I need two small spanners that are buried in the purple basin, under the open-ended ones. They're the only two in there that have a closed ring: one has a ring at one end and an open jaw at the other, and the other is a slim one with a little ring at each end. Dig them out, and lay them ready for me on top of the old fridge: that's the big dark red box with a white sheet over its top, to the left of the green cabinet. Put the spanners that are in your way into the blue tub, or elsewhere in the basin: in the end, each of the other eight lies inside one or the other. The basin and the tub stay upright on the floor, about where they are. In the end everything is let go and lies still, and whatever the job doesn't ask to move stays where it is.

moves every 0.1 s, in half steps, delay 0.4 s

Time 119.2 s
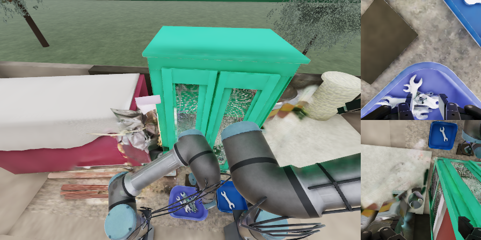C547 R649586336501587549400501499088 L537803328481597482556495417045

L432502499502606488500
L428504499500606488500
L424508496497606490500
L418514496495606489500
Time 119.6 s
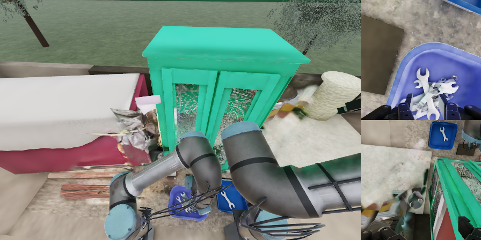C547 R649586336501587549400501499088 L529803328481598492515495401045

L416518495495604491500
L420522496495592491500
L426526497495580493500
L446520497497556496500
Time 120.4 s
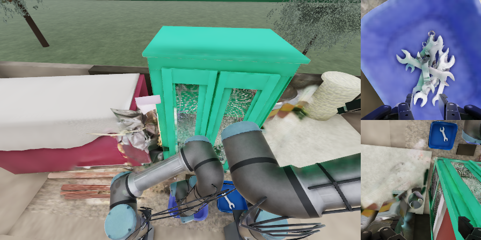C547 R649586336501587549400501499088 L511807327488599503436495424045

L496502499
hold
hold
hold
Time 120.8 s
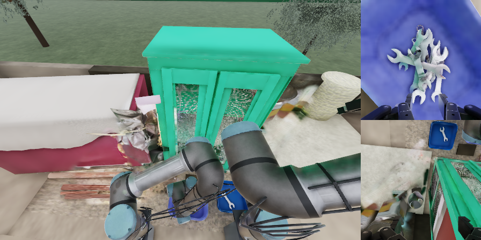C547 R649586336501587549400501499088 L509808327489599504431495428045

hold
hold
L502516498498500498500
L502534496497498496500
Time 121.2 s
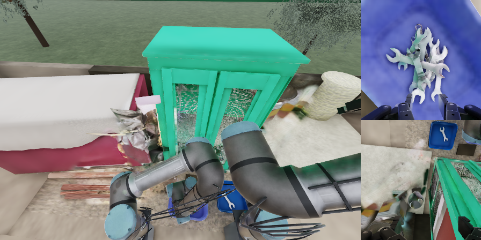C547 R649586336501587549400501499088 L509808327489599504431495428045

L505554495497498492500
L505570493495498489500
L503576492495498491500
L503578494497500494500
L501570496
L500562498
L500550500
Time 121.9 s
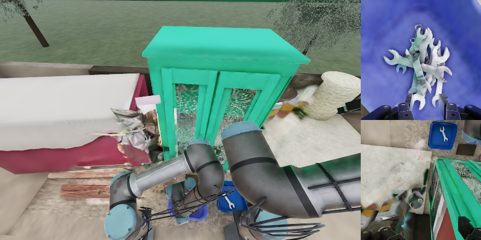C547 R649586336501587549400501499088 L509815326492600502431496428045

L500538500
L500526500
L502518500
L502510500500500498460
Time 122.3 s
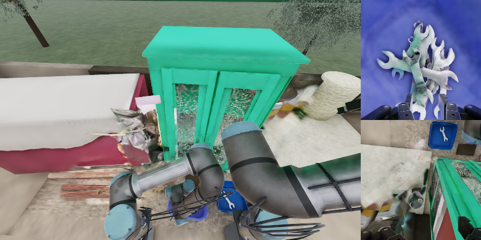C547 R649586336501587549400501499088 L509823326493600501431496428045

L502506500500500498460
L502504500500500498460
hold
L502500502500500500469
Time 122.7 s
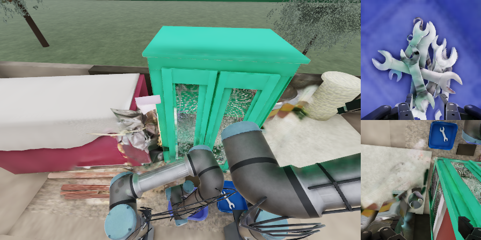C547 R649586336501587549400501499088 L509826326493600501431496428045

L500500500500500500469
L500500500500500500469
hold
hold
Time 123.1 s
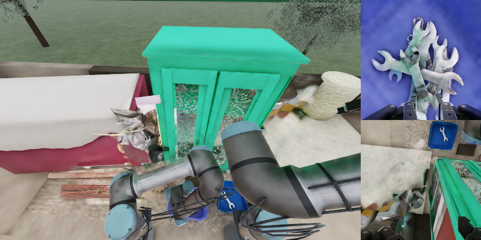C547 R649586336501587549400501499088 L509826326494600502431497428032

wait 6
L500486500
L500474500
L502448500
L504426502
L505398505
L507376509
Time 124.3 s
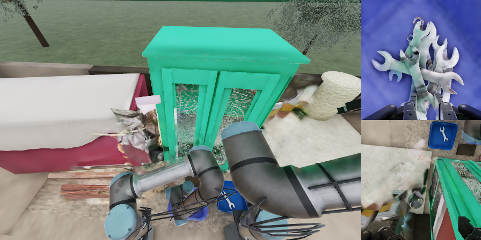C547 R649586336501587549400501499088 L509826325494600501431497428032

L512376520498480498490
L515382528499460496490
L519404539499436492490
L522424545499418490490
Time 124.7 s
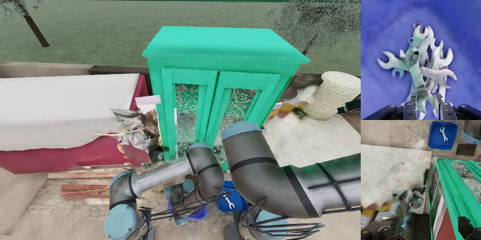C547 R649586336501587549400501499088 L509814326494600501431497428032

L524444551501418490490
L523458553501422490490
L519472541501442492490
L514482530501462494490
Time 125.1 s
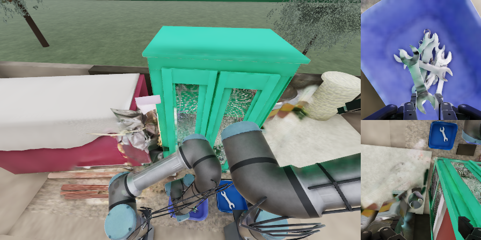C547 R649586336501587549400501499088 L511803329496600500445498417032

L510490517501480496490
L507494509500490498490
L505496505
L506496503
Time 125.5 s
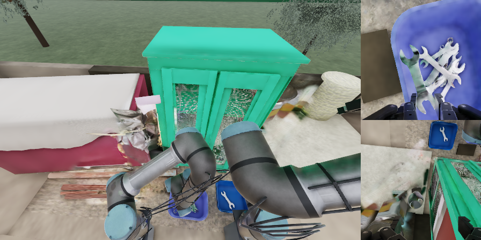C547 R649586336501587549400501499088 L513799335499600500473499404031

L506498503
L504498502
hold
hold
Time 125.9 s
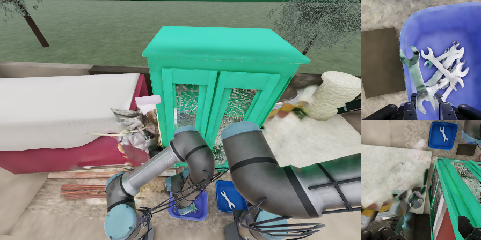C547 R649586336501587549400501499088 L513798336500600500476500403031

hold
hold
L516502498
L535502496
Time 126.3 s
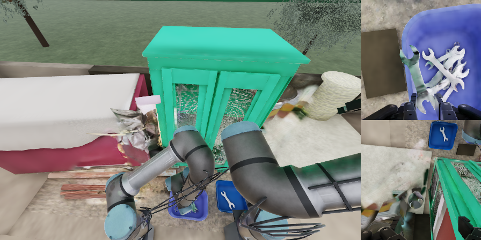C547 R649586336501587549400501499088 L514798336500600500476500403031

L563504494496500499490
L586504493494500499490
L612506490490500499490
L633508489488500500490
L655508488484500500490
L673510488482500500490
L683512485478500499490
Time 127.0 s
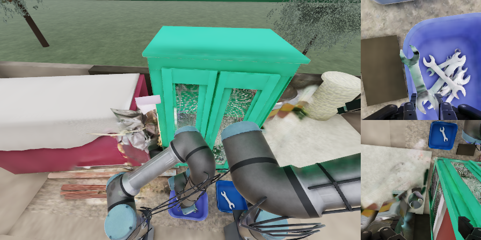C547 R649586336501587549400501499088 L523799335500600497476498403031

L692514484478500499490
L692522482478500499490
L692526480478500499490
L686532480480500499490
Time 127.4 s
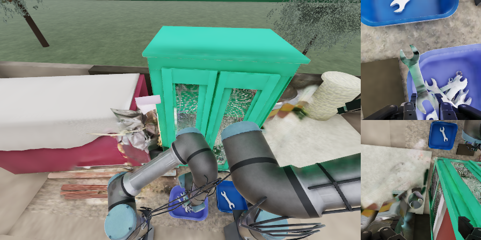C547 R649586336501587549400501499088 L544800334501600490476491403031

L682538479482500500490
L662554478486500500490
L644570478490500501490
L612590478494500501490
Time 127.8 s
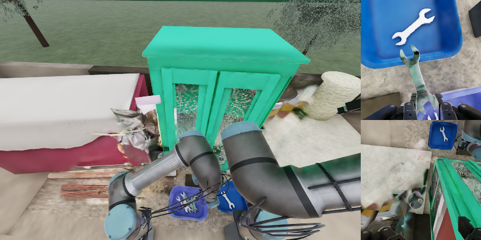C547 R649586336501587549400501499088 L564802333501598482476483405031

L583606478
L553608481
L532604484
L516588488
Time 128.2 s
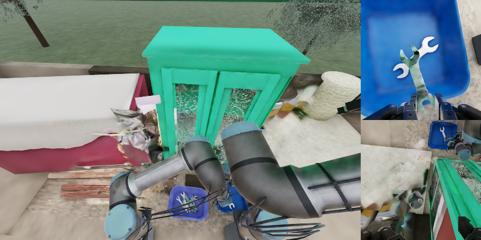C547 R649586336501587549400501499088 L584808330502597477475478406031

L507572489
L503550492500500500514
L499534494500500500511
L499520496500500500511
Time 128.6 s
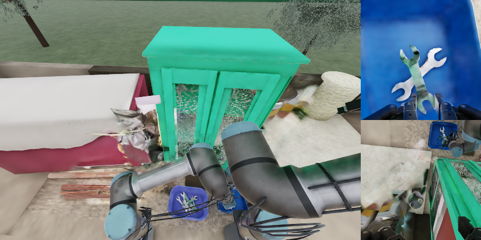C547 R649586336501587549400501499088 L590822328501597476475477406031

L498512498500498500511
L498508498500498500507
L496506498
L496506498
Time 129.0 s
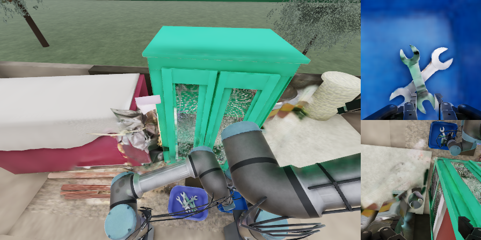C547 R649586336501587549400501499088 L591826328501597476475477406036

L498504498
L498502498
hold
hold
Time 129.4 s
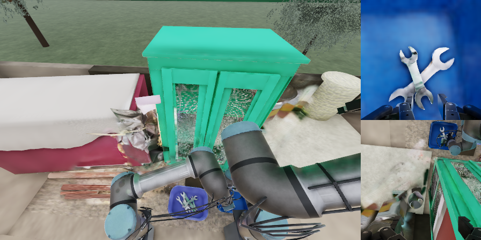C547 R649586336501587549400501499088 L591827328502597476476477406042

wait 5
L499480506
L501462510
L494432515
L489408521
L467398518500500500492
L450394516500500500492
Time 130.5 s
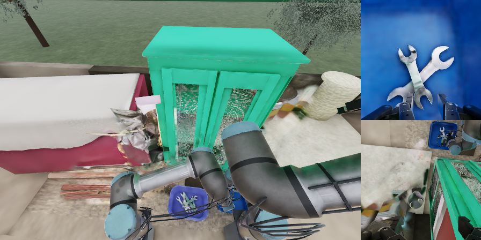C547 R649586336501587549400501499088 L590825328501597476476477406042

L415404505500500500492
L386416493
L357432484506486503500
L338446475509472505500
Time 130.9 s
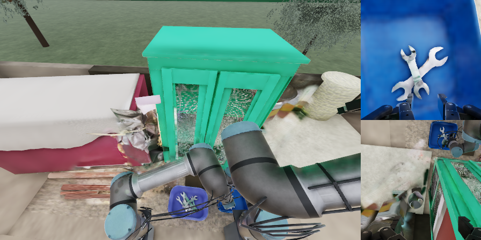C547 R649586336501587549400501499088 L587814330501597476476477406039

L322460471517452510500
L314470470520436515500
L311482468523424521500
L309490467525416523500
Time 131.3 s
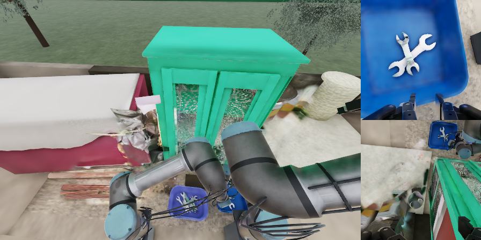C547 R649586336501587549400501499088 L571806328501597477481478404035

L315498468523418525500
L322504471521422525500
L344512476517434522500
L363518480514444520500
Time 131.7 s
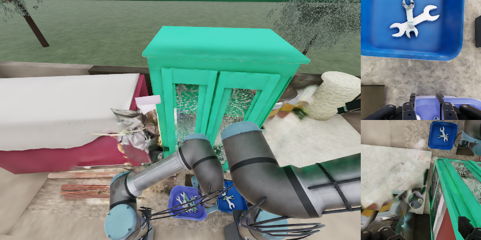C547 R649586336501587549400501499088 L551804324499599485507485401035

L391524486508458515500
L411528489506468513500
L440522494503480508500
L462514497501488504500
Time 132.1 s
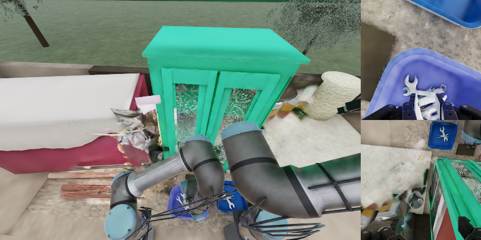C547 R649586336501587549400501499088 L528805321491599492540496408035

L480508499502494502500
L490504501
L494502501
L498502500
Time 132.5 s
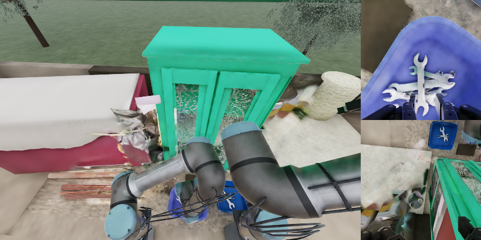C547 R649586336501587549400501499088 L520807320488599493549500413035

hold
hold
hold
hold
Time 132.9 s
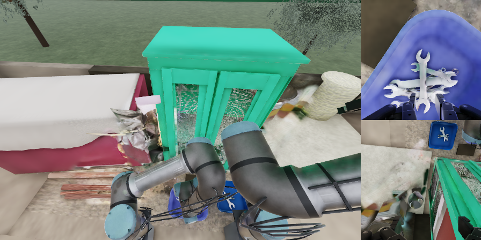C547 R649586336501587549400501499088 L519807320488599493550500413035

hold
L502514502
L502528502
L503546504498500500500
L505560505496500498500
L505570505
L504574502
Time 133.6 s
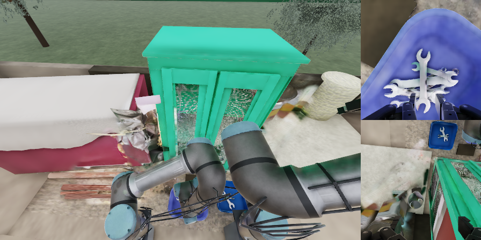C547 R649586336501587549400501499088 L519808319488599493550500413035

L502572500
L500568500
L500558500
L498550500
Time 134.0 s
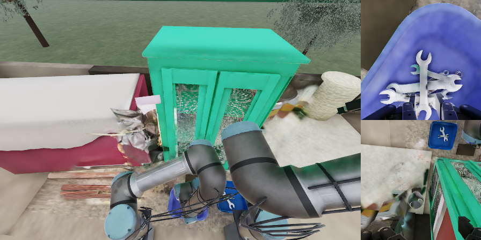C547 R649586336501587549400501499088 L520817320488599492550499413035

L498538498
L498530498
L500520498
L500514500
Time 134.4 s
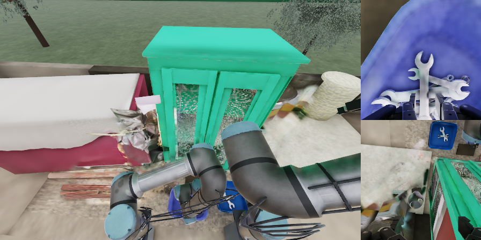C547 R649586336501587549400501499088 L520824320489599492550499413035

L502508500500498500466
L502504500500498500466
L502502500500498500466
hold
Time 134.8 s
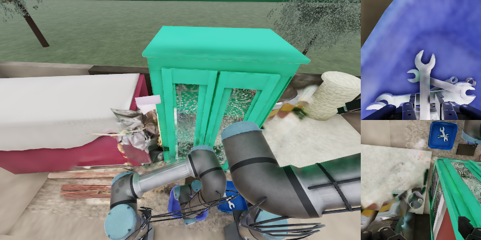C547 R649586336501587549400501499088 L519827320489599492550499413035

L500502500500500500478
L500502500500500500478
L500500500500500500478
hold
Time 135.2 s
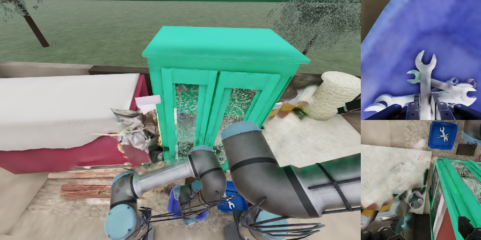C547 R649586336501587549400501499088 L519828320489599492551499414022

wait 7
L500488500
L500476500
L500452500
L502430502
L504402502
L506380503
L519372496500492498490
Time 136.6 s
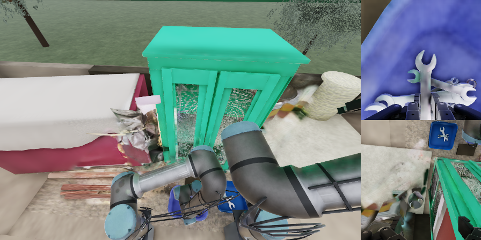C547 R649586336501587549400501499088 L519825320489599492551499414022

L529372492500484498490
L545392482505460495490
L556410475507440493490
L564436472511424491490
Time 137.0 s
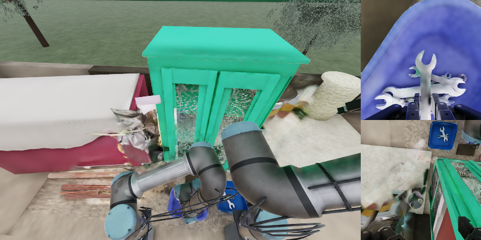C547 R649586336501587549400501499088 L520815320489599492551499414022

L569454468513412490490
L575468467515408490490
L577478466515406490490
L573484467513418494490
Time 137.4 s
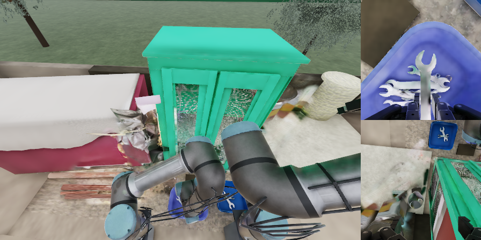C547 R649586336501587549400501499088 L525802318492599492566499424022

L566488470511430493490
L551492478509452495490
L534494486506470497490
L521494493504484499490
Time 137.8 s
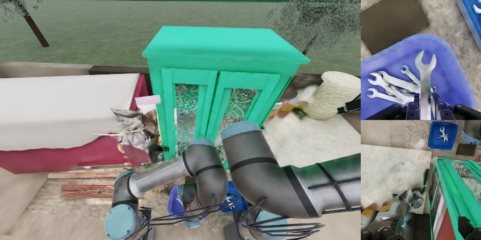C547 R649586336501587549400501499088 L535799313498600497591500458022

L512496498502492498490
L508496499
L504496501
L504496501
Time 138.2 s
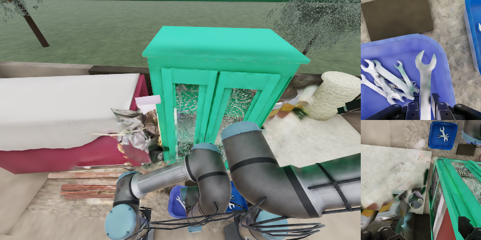C547 R649586336501587549400501499088 L539798311500600500596500473022

hold
hold
hold
hold
